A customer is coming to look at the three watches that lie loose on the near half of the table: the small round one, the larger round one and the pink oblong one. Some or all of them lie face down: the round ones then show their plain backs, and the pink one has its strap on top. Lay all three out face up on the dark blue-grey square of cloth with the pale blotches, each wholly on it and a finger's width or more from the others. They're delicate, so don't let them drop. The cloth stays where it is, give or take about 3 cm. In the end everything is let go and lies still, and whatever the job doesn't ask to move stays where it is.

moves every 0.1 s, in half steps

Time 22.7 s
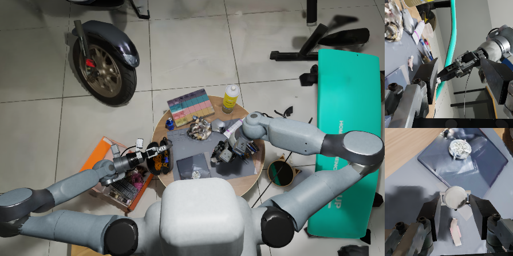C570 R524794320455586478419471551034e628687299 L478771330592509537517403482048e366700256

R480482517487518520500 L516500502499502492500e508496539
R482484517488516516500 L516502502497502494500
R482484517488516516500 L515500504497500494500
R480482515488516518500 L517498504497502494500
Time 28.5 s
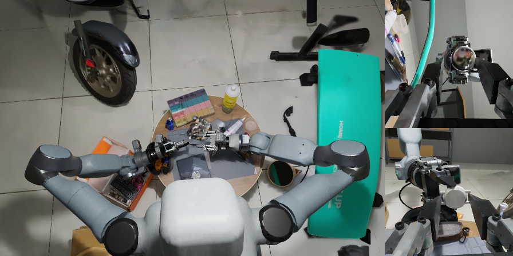C570 R496769337401507507506490599034e630706297 L499770335594491533494401491034e381702294

L500496500500500500488
L500498500500500500488
L500500500500500500490
L500500500500500500494
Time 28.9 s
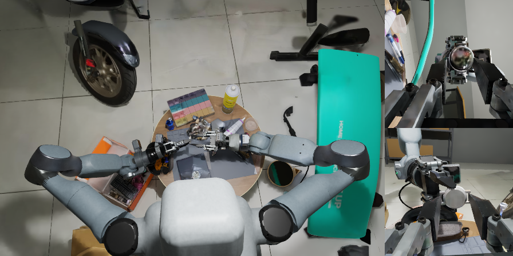C570 R496769337401507507506490599034e630706297 L499769335594491533494401490029e381702294

L500500500500500500494
L500500500500500500494
L500500500500500500504
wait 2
R500500500500500500516
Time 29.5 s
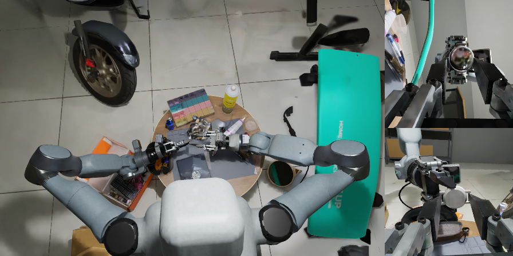C570 R496769337401507507506490599035e630706297 L499769335594491533494401490029e381702294

R500500500500500500516
R500502500500500500513
hold
hold
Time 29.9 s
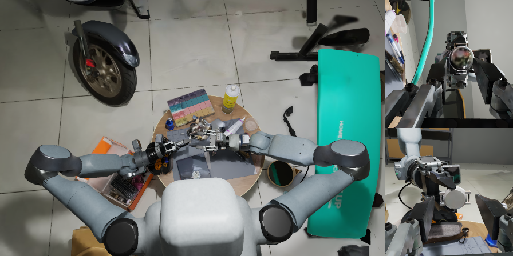C570 R496769337400507507506489599049e630706297 L499769335594491533494401490029e381702293

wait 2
R508500499 L494500499
R516500498 L490502497
R526500498 L489506493503502504500
R530500500500498498500 L489510492505504507500
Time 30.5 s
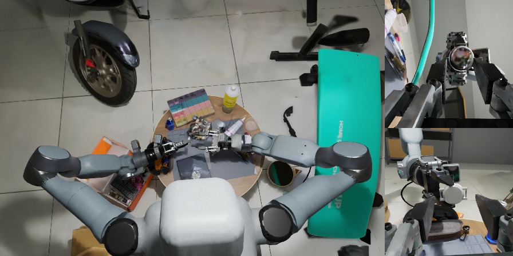C570 R499769336400507506506490599049e632705295 L497770334594492532495401490029e381701293

R533500501 L489512493505506509500
R533504503503496495494 L497516494508508513500
R532510499505494493494 L503522495513510518500
R531510504505494491488 L507522495515512520500
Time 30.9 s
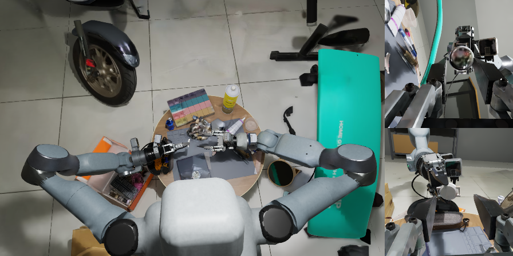C570 R504770336401510503502488599045e633704293 L497773333596498527503401484029e381699293

R525514503506488487488 L509522495515512522500
R521520503510484482489 L511524494518514524500
R515516506510488484493 L511518492515512518500
R513516504510486484500 L509520493513512518500
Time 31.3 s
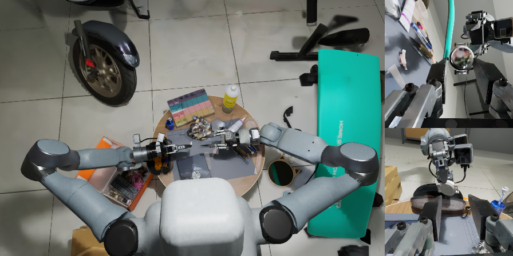C570 R508774335402521494490482598032e633701293 L499779331598512518516406472029e384693296

R512520500510482482500 L509526491515512522500
R511518505508486485500 L511520494515512520500
R511516507508486485500 L511520492513512520500
R512520502510482482500 L511524490515514522500
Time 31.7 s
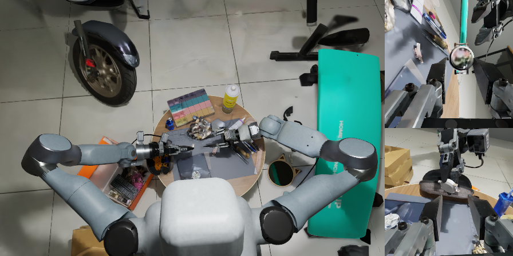C570 R511778335407533484477478595031e631699296 L501784330596525512528412460029e387689299

R511516505510486484500e495502509 L511518490513512518500
R511518505510486484500e495504507 L511518492513512518500
R513518504510484482500 L511524490515514522500
R511516505508486485500 L509518493515512518500
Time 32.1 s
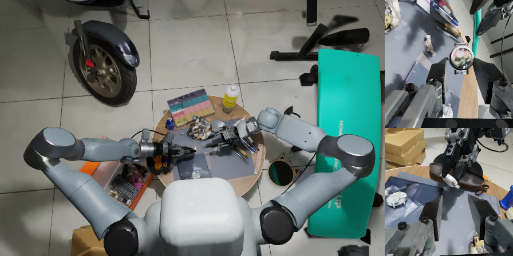C570 R513782335413545477464476590031e629699299 L503789329592538507536422449029e391683303

R511512507510484486500 L509518491515512518500
R513520504510482482500 L511524490515514522500
R509516507508486485500 L511518490513512520500
R511516505508486485500e492502513 L511518490513512520500e520480511
